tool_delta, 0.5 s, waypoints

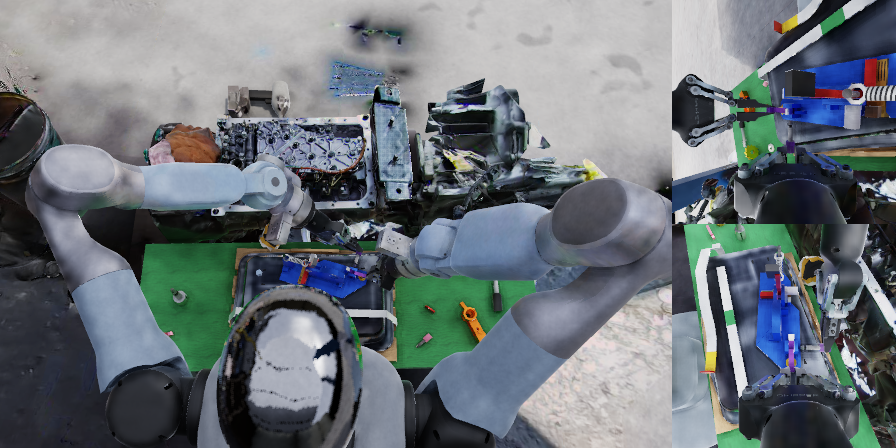R 88 1109 335, -37 92 11, 28 0 96, 8. L 65 1117 400, 68 71 -20, -68 71 20, 12. Camera 1726, 1 92 38, 100 -1 0

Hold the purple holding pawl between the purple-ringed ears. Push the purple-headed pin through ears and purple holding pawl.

R500500500500500500492 L508501500500500500488
